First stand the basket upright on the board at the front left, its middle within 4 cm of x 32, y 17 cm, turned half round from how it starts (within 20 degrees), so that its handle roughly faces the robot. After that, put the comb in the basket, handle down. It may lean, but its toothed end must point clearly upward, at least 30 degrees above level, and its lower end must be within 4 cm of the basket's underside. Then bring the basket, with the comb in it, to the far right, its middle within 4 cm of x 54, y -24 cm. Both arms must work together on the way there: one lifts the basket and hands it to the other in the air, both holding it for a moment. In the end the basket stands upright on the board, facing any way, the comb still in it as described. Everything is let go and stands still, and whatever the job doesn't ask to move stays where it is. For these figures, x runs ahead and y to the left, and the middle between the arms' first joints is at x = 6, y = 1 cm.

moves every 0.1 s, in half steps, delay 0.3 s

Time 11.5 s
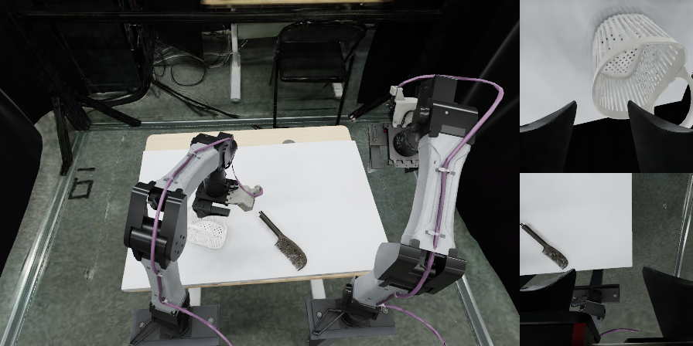C556 R582656357498590544600502500087 L463705359496599490477489403080

R600482499519484491500 L635484451508532487500
R592482500519484491500 L634492452507530485500
R564484506514486492500 L629504456507528485500
R542486507511488495500 L627518457503528488500
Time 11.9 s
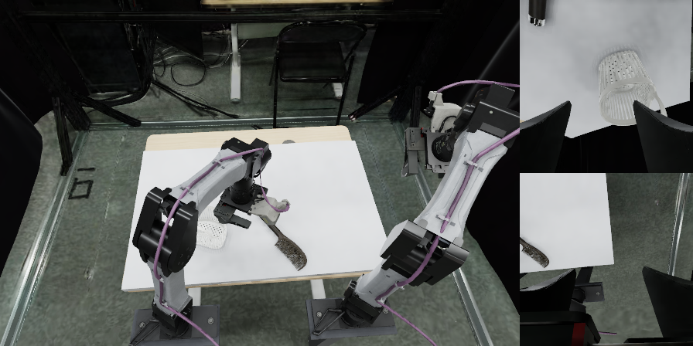C556 R599656355499589545600502499087 L482704351497599490456490411080

R519484509510490497500 L621532459500526490500
R510484507509494499500 L618538459500526490500
R505484506507496500500 L606534465500522490500
R502486506507496500500 L595530468501518492500
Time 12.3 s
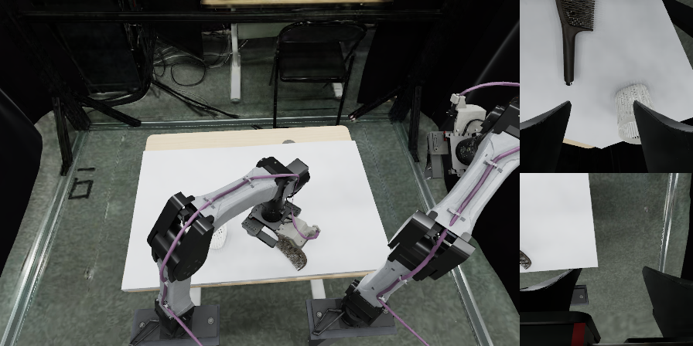C556 R610656354499587549600499503087 L504707342501600492437494423080

R503488508507498500500 L570520481501512492500
R502488506507498500500 L552510490503506493500
R502490506 L530498500501500494500
R502492503 L522490506503498493500
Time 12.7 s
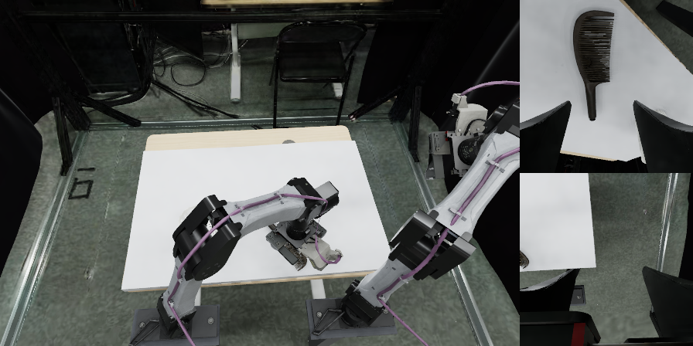C556 R610655354499587549600499505087 L520715335502600491425496434080

R502496503 L517488507503496493500
L515488507503496493500
L515488507502496496500
L514488505502496496500
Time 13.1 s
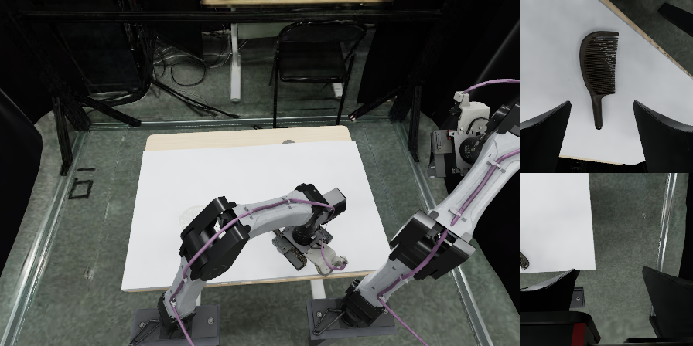C556 R611654355499585552600498506087 L523717334503600491423496436080

L511490505
L503496500
hold
hold
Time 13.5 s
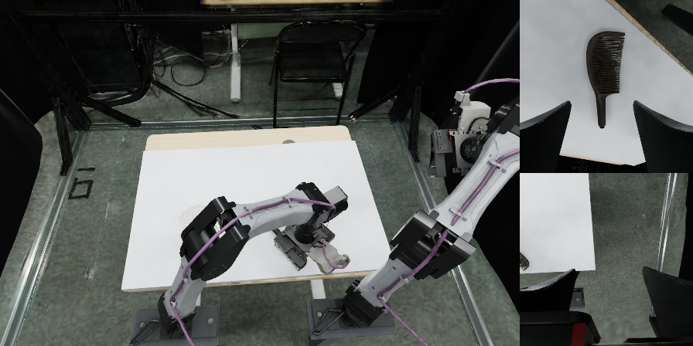C556 R611654355498585552600498506087 L525716334505600492423498436080

hold
hold
hold
hold
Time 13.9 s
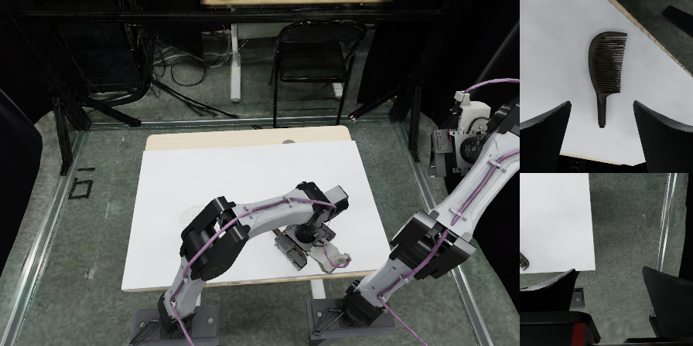C556 R611654355498585552600498506087 L525716335505600492424499435080

L500512497
L501526494
L500552490
L494578485
L484580482496500508500
L481568484496500508500
L485544489
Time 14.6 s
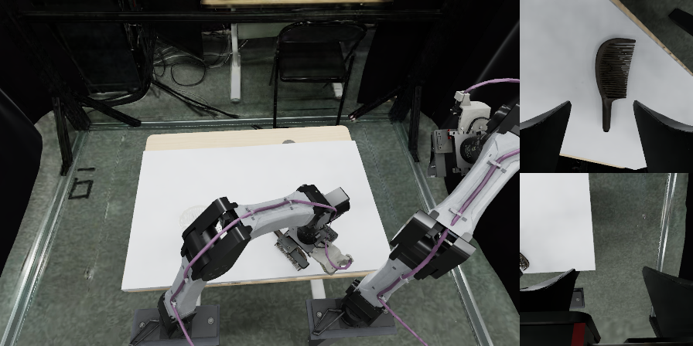C556 R611654355498585552600498506087 L528719335508599494424502435080

L487532492
L485522493
L484518492
L485514493
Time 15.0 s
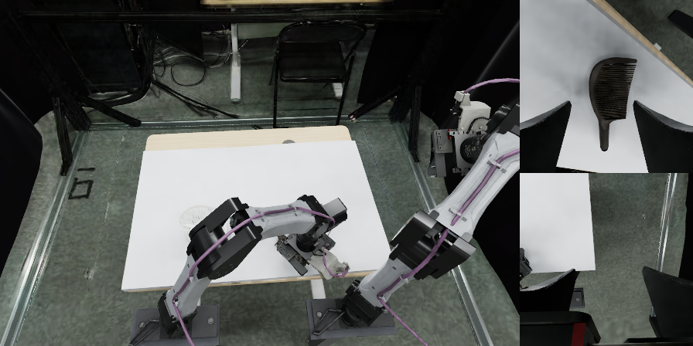C556 R611654355498585552600498506087 L528728333507600493424500435080

L485514493
L485514493
L485514493
L489510495
L496504498
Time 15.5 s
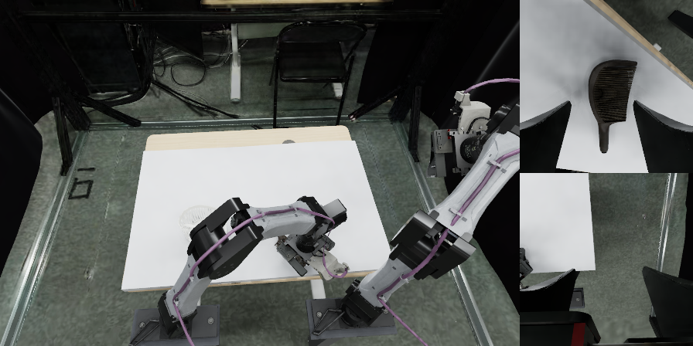C556 R611654355498585552600498506087 L527729333506600492424500435080

L497502500
hold
hold
hold
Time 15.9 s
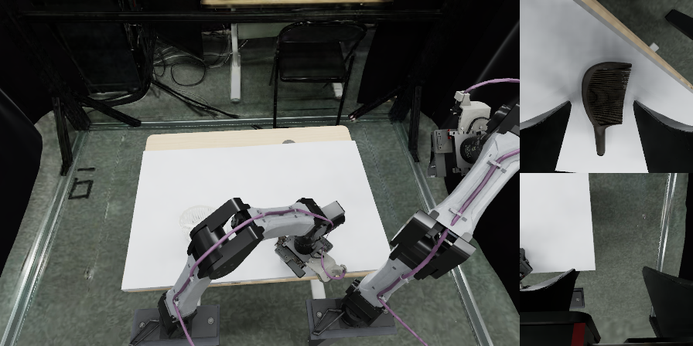C556 R611654355498585552600498506087 L526730332505600492424498435080

hold
L500500500500500500460
L501500502500500500460
L500500500500500500460
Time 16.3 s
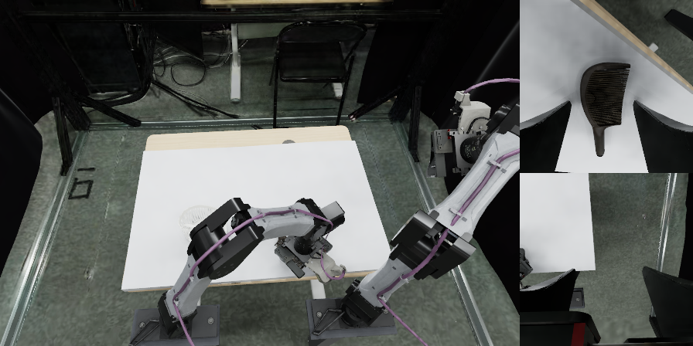C556 R611654355498585552600498506087 L526731332505600492424498435080

L500498500500500500460
L500500500500500500460
L501500502500500500460
L501486502
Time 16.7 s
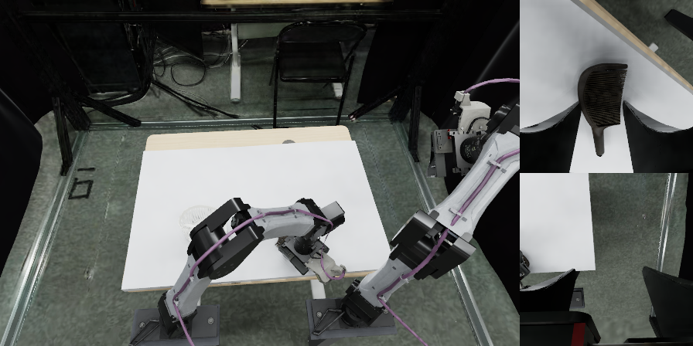C556 R611654355498585552600498506087 L526731332505600492424498435053

L501472502
L512422516499482486490
L528374532503464470490
L539334561505438449490
L536310583507416435490
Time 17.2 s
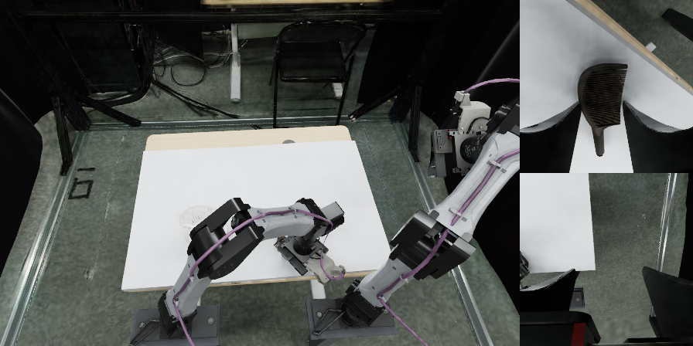C556 R611654355498585552600498506087 L524730331502599490424495435053

L509306595504406430490
L491312593499402431490
L463322589498404432490
L443326588498404430490
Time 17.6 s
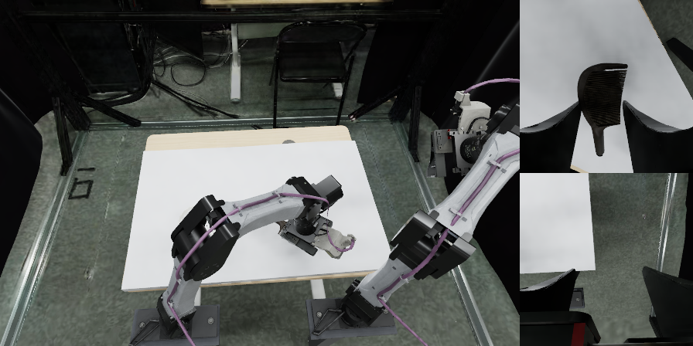C556 R611654355498585552600498506087 L528707342530595499453514413053

L409342579497404431490
L379366565495406432490
L353406545491412437490
L340432532491418440490
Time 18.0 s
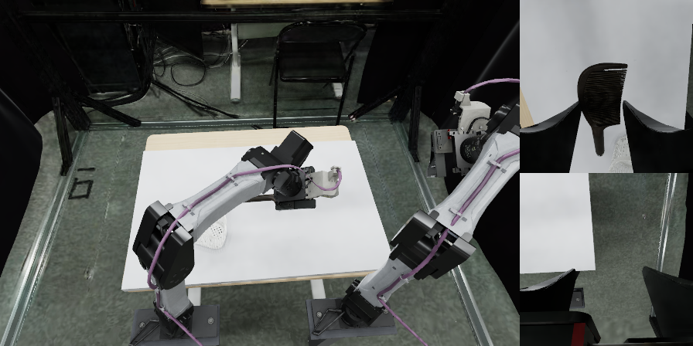C556 R611654355498585552600498506087 L523685357554582521502524403053

L347456517491430447490
L361468507493440453490
L404478498496460464490
L435480493497472472490
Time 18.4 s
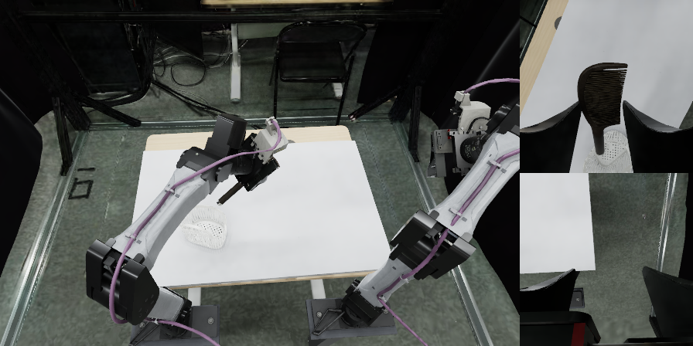C556 R611654355498585552600498506087 L498671368560563550554515417053

L470480492500488483490
L485480493503494490490
L494480495505498494490
L492480496505498496490
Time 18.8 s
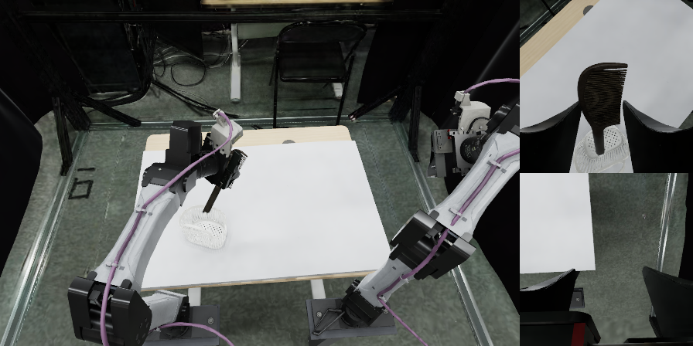C556 R611654355498585552600498506087 L482670369556555562574501433053

L492480496506498498490
L490478497508498497490
L493482497506498498490
L494488499
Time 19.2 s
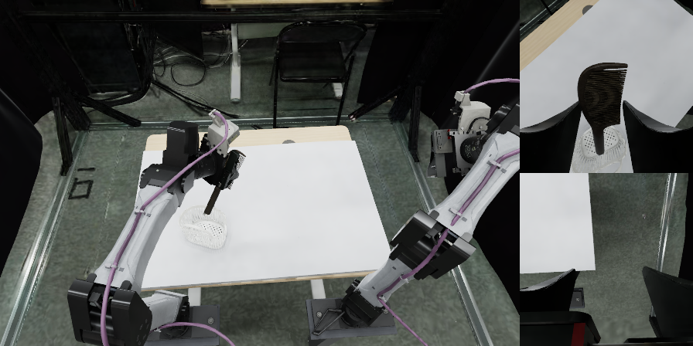C556 R611654355498585552600498506087 L481670369557554562574498433053

hold
hold
hold
hold
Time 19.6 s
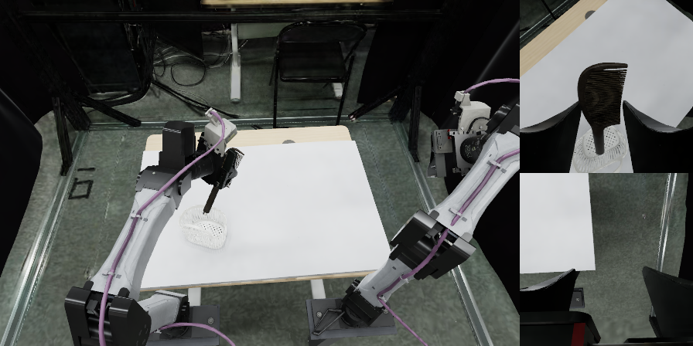C556 R611654355498585552600498506087 L480667368557552564575500434053

L499512498
L496524495
L492554489
L487574482498500504490
L485592476
L482596476498502504490
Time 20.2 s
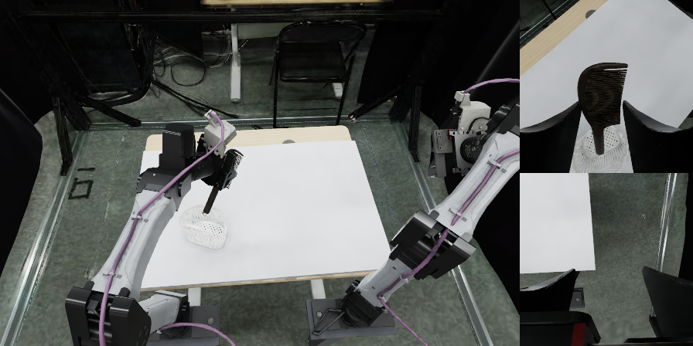C556 R611654355498585552600498506087 L480670368557551564575500434053

L484590477499504506490
L486580481499504506490
L491560484501506504490
L492548486501504504490
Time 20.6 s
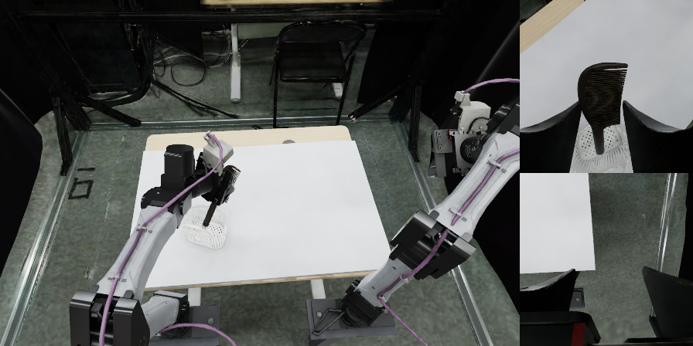C556 R611654355498585552600498506087 L477686364556553564576498435053

L495530489502504503490
L495520494502504503490
L498510497504504502490
L499506498504504502490
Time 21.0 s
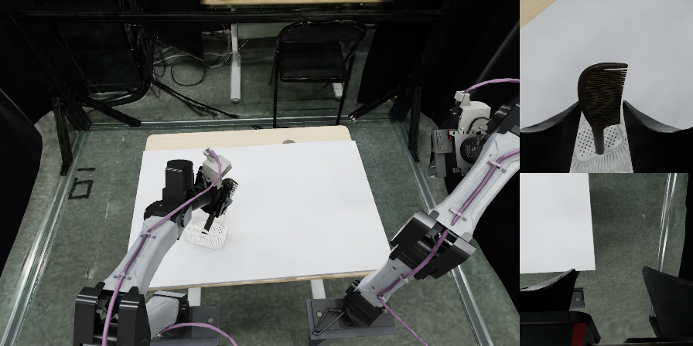C556 R611654355498585552600498506087 L476695362556554563576498435053

L500504497
hold
hold
L499502498502504503518
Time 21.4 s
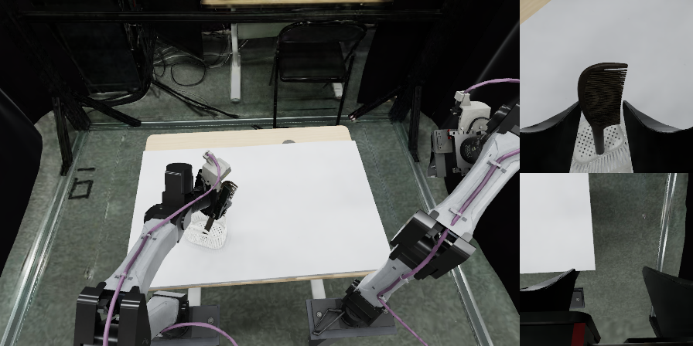C556 R611654355498585552600498506087 L475696362556554563576498435053

L499502498502502503518
L500502500502502503517
hold
hold
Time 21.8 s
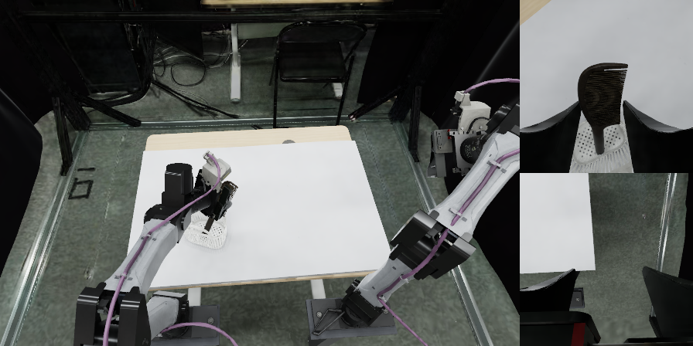C556 R611654355498585552600498506087 L475696362556553563575499434061

hold
hold
L494492492
L487484485
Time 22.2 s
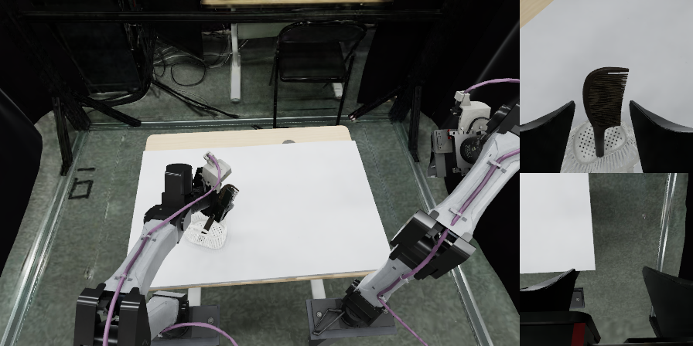C556 R611654355498585552600498506087 L475696362556553563574501433070

L462462471491496504500
L440442465486494508500
L419440490473490520500
L406450514462488533500
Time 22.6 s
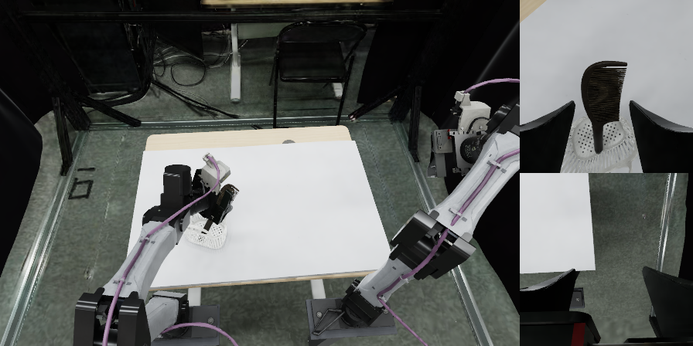C556 R611654355498585552600498506087 L472697357555558560575497434070

L397482528447486543500
L385512529440482551500
L390524528445482550500
L397532525451482548500
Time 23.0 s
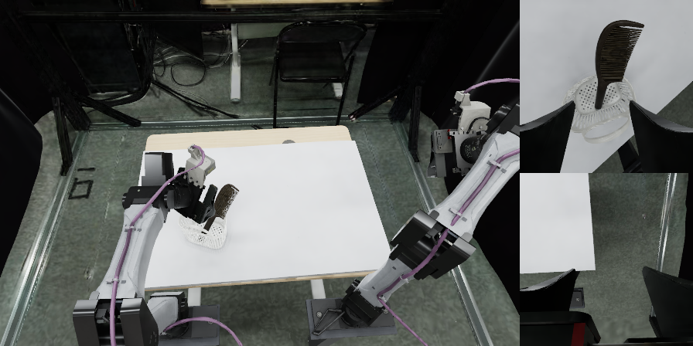C556 R611654355498585552600498506087 L459692353543580543581488442070

L420526519464486539500
L439520515475488530500
L461504511488492521500
L474496509497494512500
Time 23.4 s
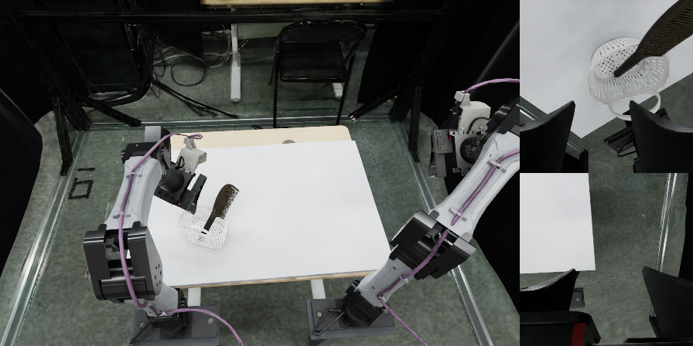C556 R611654355498585552600498506087 L445698355521596516587489452070

L483492507499494508500
L489492508499494506500
L489492508500494503500
L491492509
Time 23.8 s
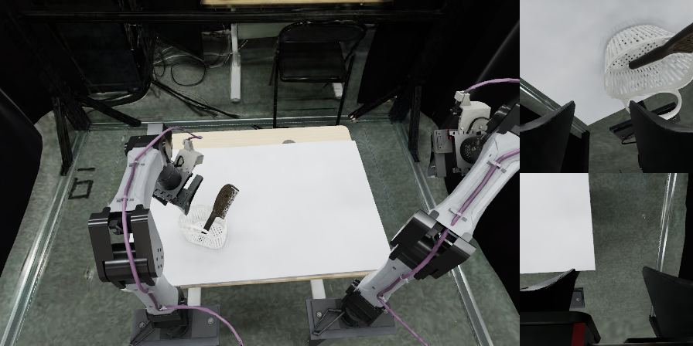C556 R611654355498585552600498506087 L442699355514598511588493453070

L492496506
L497500502
hold
hold
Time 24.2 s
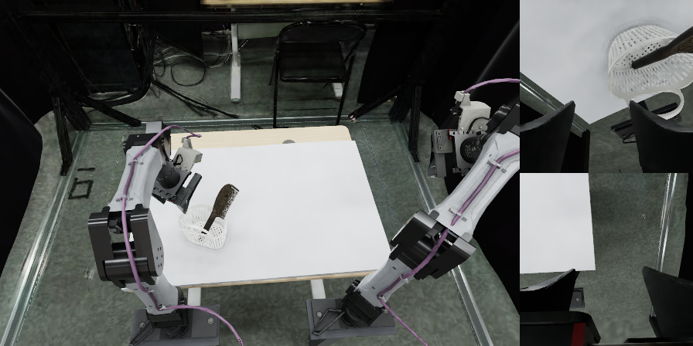C556 R611654355498585552600498506087 L441698356513598512589494454070

hold
hold
L506512495501502502466
L511524492503504500466
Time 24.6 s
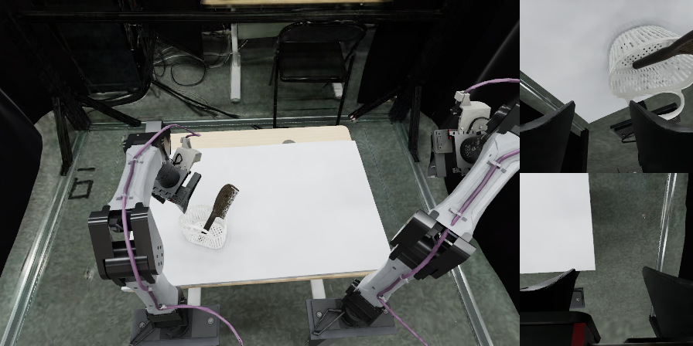C556 R611654355498585552600498506087 L440698356512599512589494455070

L518550487504506502480
L526568478503508500500
L525562480501506502500
L520550483
